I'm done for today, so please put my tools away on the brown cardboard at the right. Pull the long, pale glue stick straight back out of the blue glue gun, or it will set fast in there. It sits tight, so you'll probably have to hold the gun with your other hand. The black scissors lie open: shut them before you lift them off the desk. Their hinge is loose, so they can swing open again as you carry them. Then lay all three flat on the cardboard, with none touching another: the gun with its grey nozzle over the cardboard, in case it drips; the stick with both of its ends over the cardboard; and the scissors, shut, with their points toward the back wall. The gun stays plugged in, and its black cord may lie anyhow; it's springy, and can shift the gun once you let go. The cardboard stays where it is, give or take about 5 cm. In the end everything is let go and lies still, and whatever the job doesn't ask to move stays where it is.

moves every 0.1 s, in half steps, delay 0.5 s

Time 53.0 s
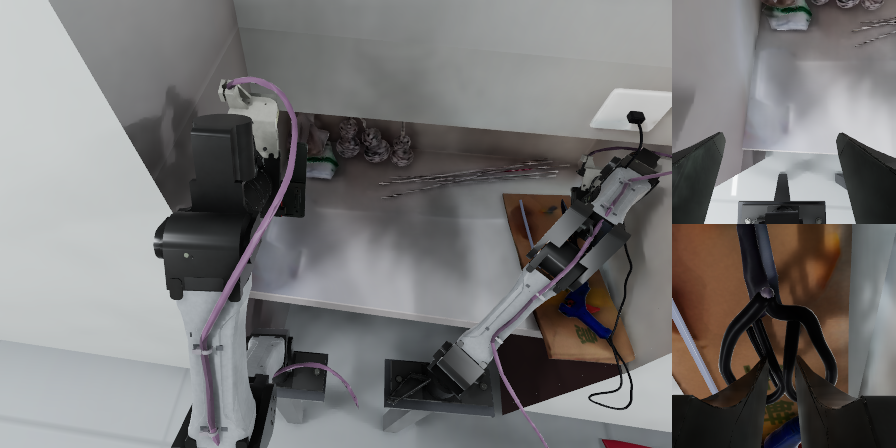C557 R654708378513595527598492479020 L477621348509551585600500490085

R499558477486506508490
R499556477488506507490
R499554477488506507490
R498550479488506507490
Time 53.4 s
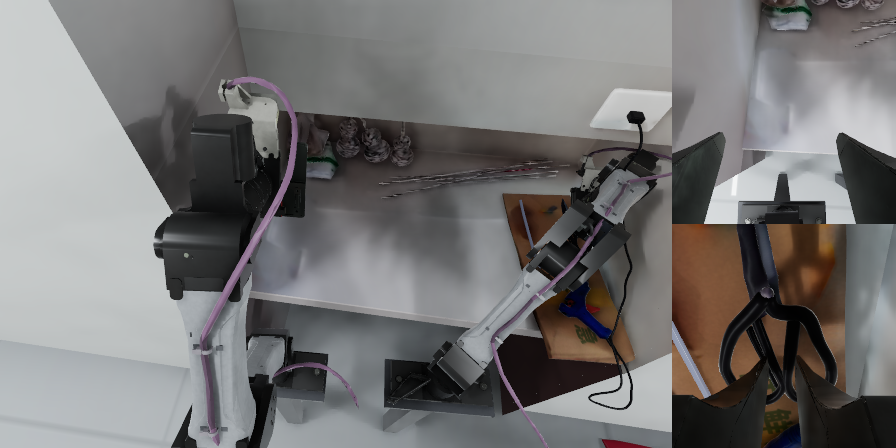C557 R654710378514595528597492479020 L477621348509551585600500490085

R498534486491504506490
R499514492
hold
hold
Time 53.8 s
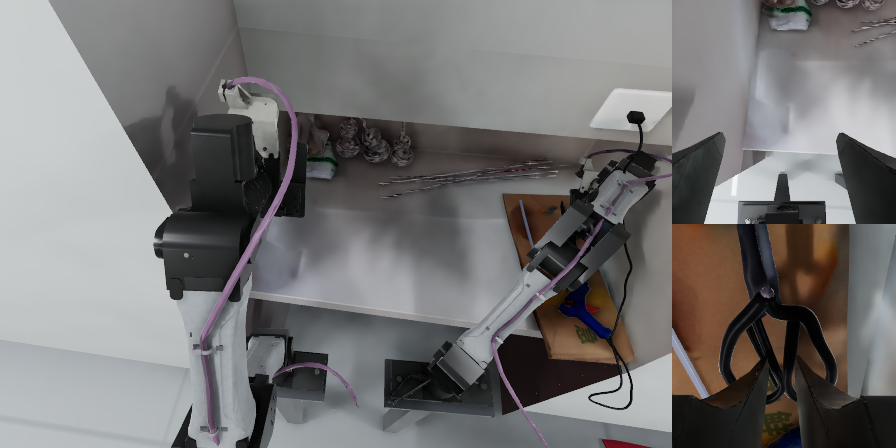C557 R654713377513596525597493478020 L477621348509551585600500490085

hold
R497498499500500500514
R497498499500500500514
R499498498500500500512
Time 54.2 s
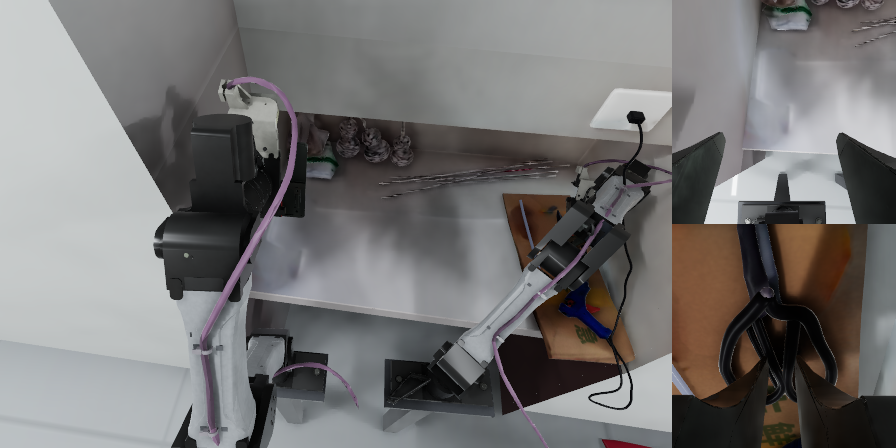C557 R654717375511597522597494477020 L477621348509551585600500490085

R504498498
R504496498
R504496498
R508480503
R513462505
R515450509
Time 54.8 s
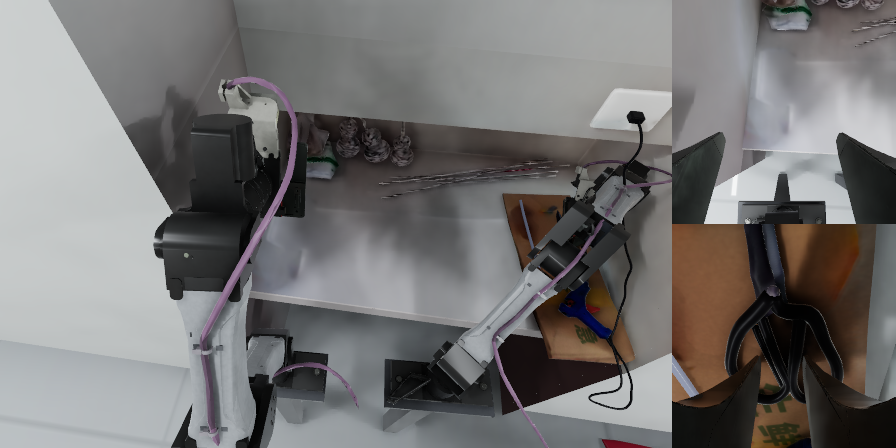C557 R653718375509597522597496476031 L477621348509551585600500490085

R519452514505498491500
R505466507504496494500
R497474499503496497500
R485470491510498494500
R475462482517498493500
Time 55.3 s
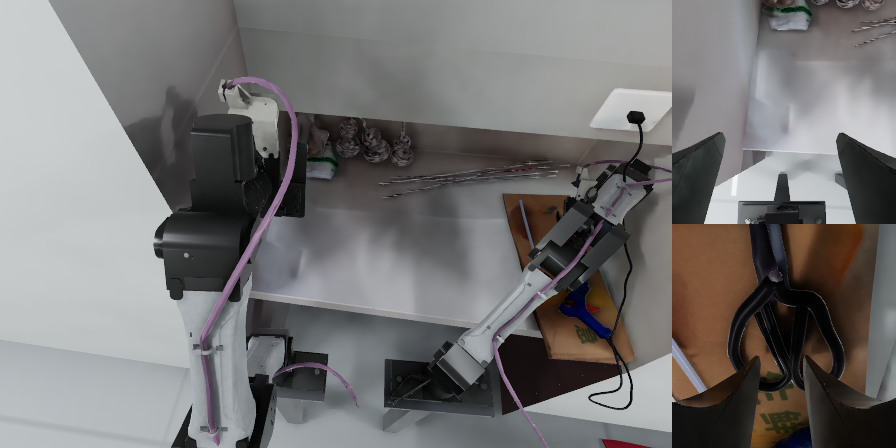C557 R653714374509598520597496476032 L477621348509551585600500490085

R463436472530500488500
R456414471540500486500
R459420478537500489500
R451420481539500490506
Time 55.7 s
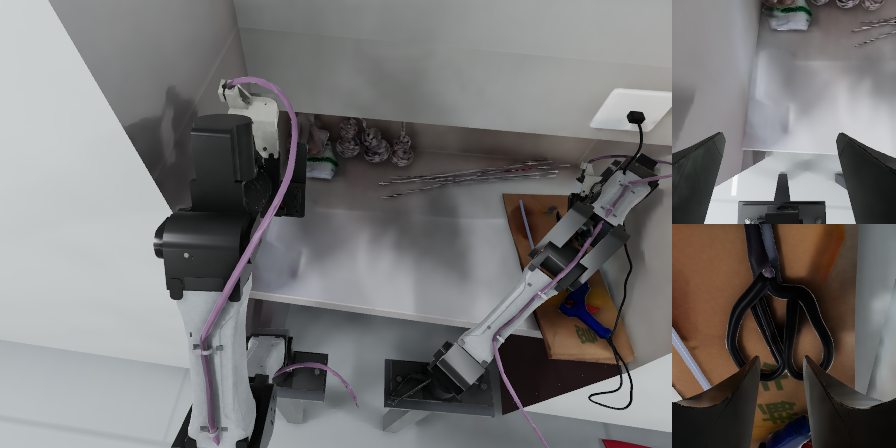C557 R652714373509598519597496476032 L477621348509551585600500490085

R441428477544500491506
R425418470548500491513
R428400478552500490510
R429394486554500489517
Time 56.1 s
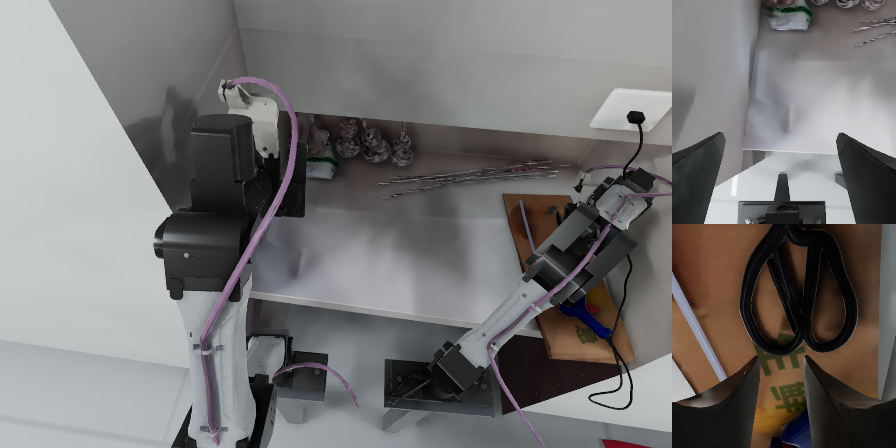C557 R646708366515594531596493472032 L477621348509551585600500490085

R429398490554498489512
R426402489553498491519
R426402489553498491513
R429404490551498492518
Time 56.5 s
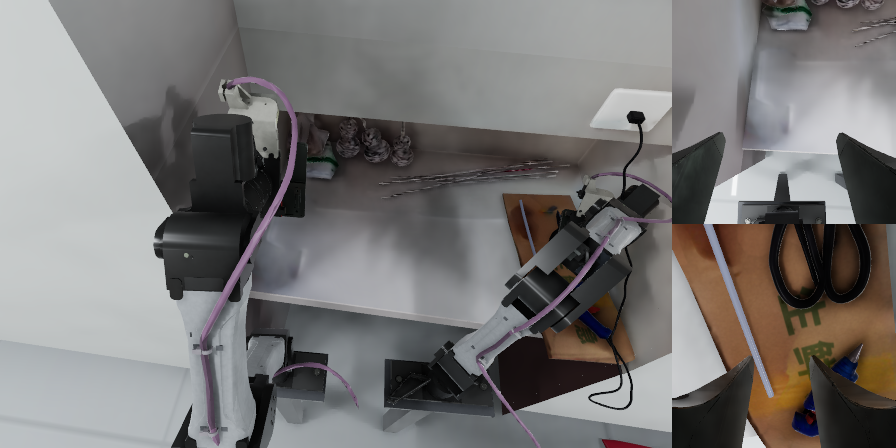C557 R637699358522584549594493468047 L477621348509551585600500490085

R429408490549498493511
R441426494541496494511
R452440498533496497506
R469462504522494500500
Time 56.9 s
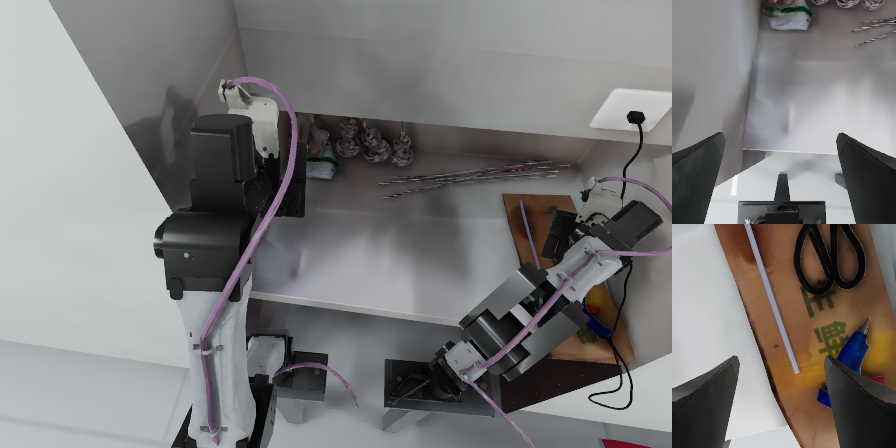C557 R627685354530567568593495463070 L477621348509551585600500490085

R479476506513494501500
R489482509508494499500
R490484508506494498500
R492482507505494496500
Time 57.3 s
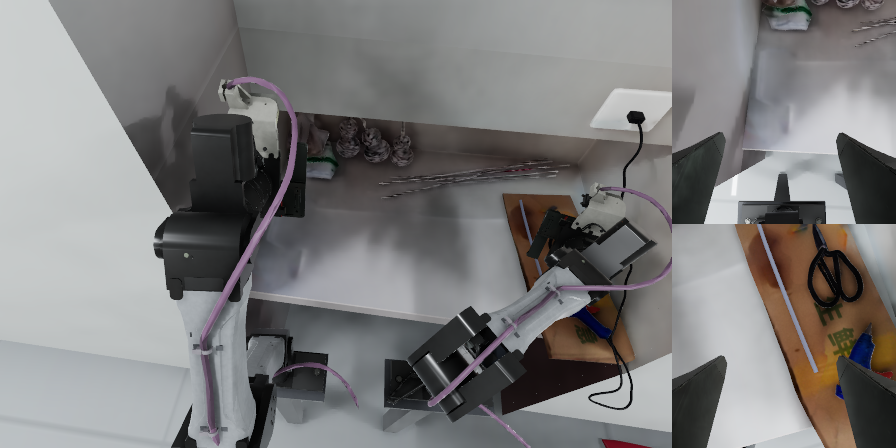C557 R618674351535550579592498461086 L477621348509551585600500490085

R492482507507494495500
R494482507505496496500
R495486504
R497494503
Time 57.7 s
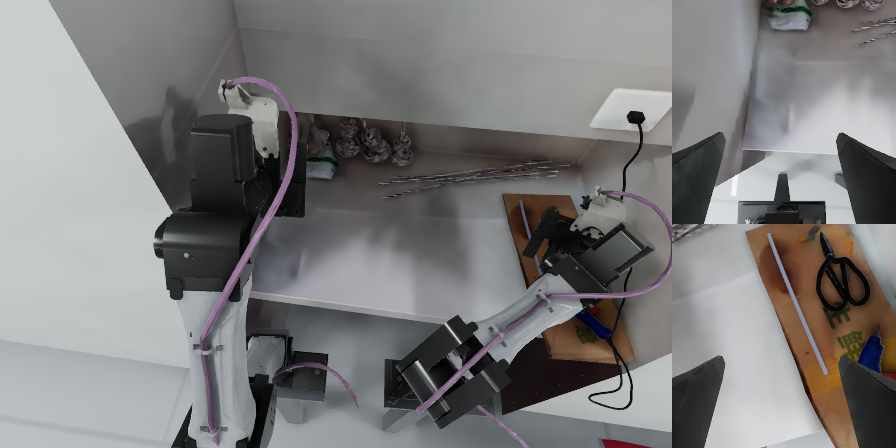C557 R617673351534548581592501461086 L477621348509551585600500490085

R499496503
R501496502
R500496500
R501496502
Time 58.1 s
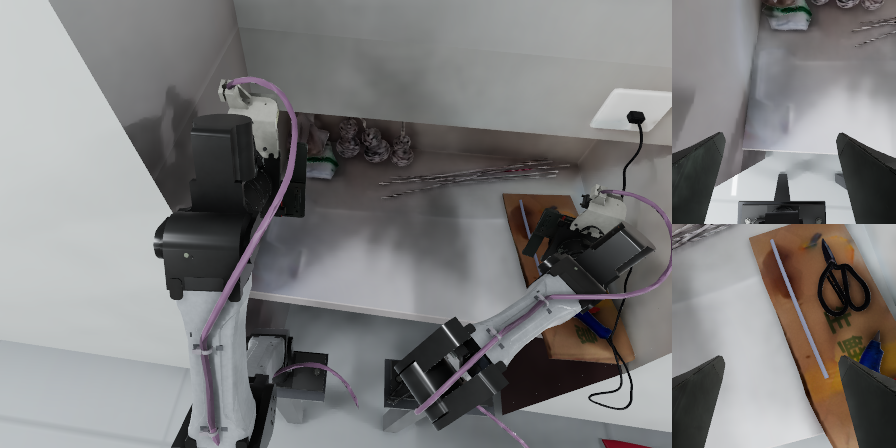C557 R616671351534546582593500462086 L477621348509551585600500490085

R501496502
R500496500
R500496500
R501496502
R501496502
hold
hold
hold
R502496499
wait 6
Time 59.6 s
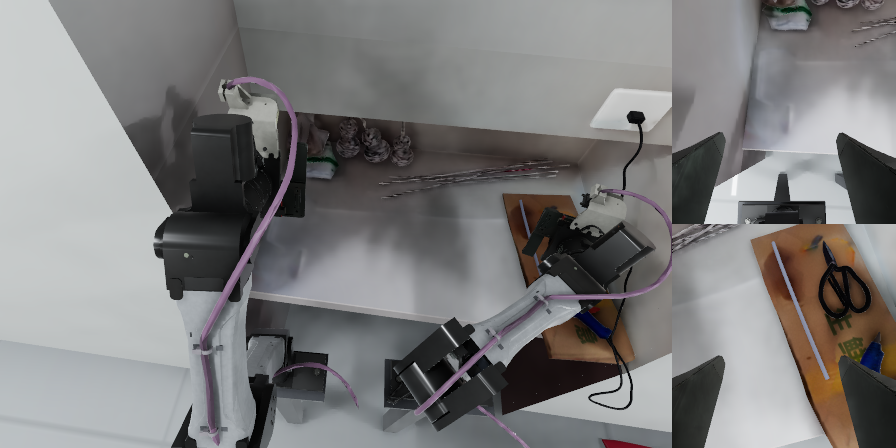C557 R616671351533545583593500462086 L477621348509551585600500490085

hold
hold
hold
hold
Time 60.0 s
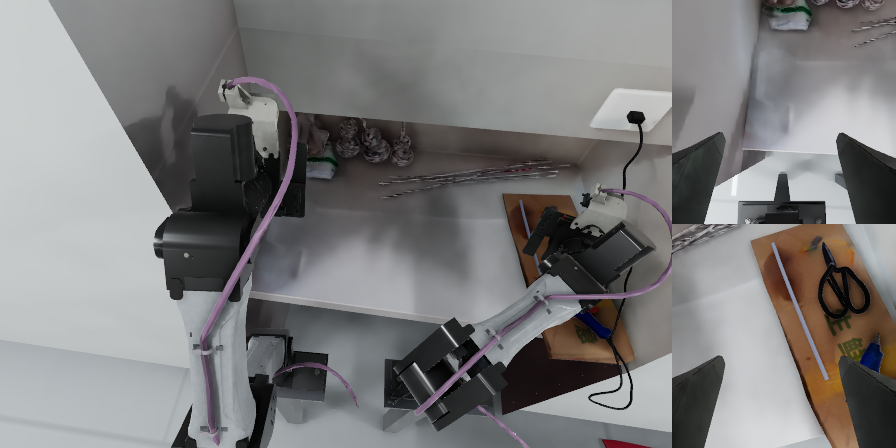C557 R616671351533545583593500462086 L477621348509551585600500490085

hold
hold
hold
hold
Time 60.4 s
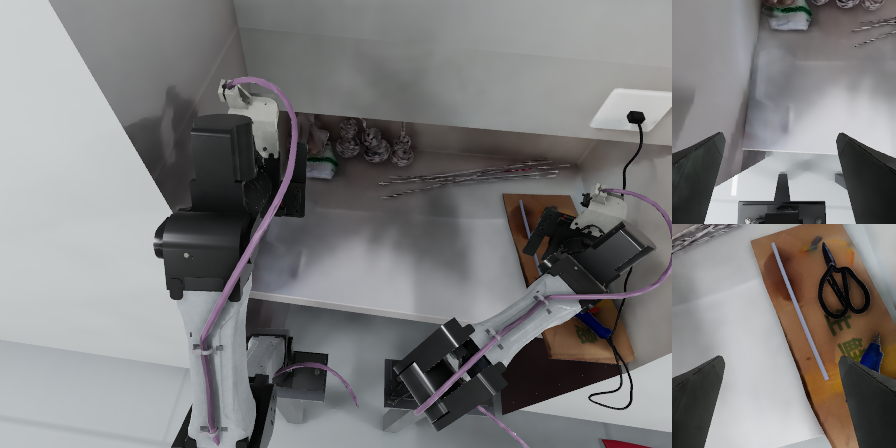C557 R616671351533545583593500462086 L477621348509551585600500490085

hold
hold
hold
hold
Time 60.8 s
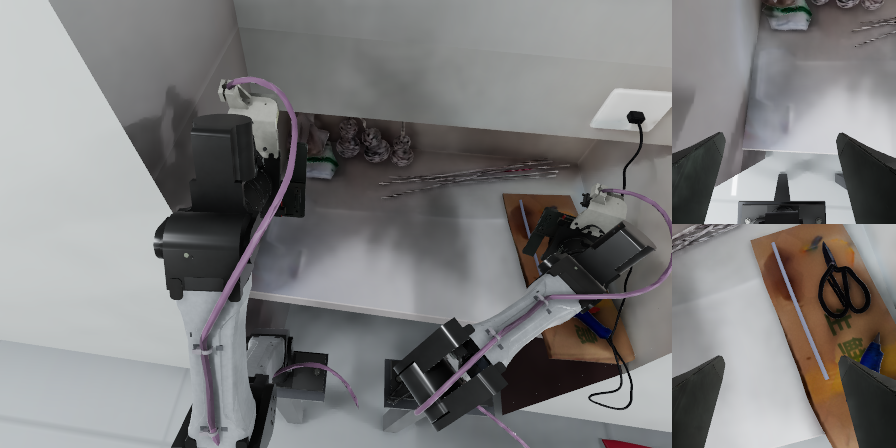C557 R616671351533546583593500462086 L477621348509551585600500490085

done
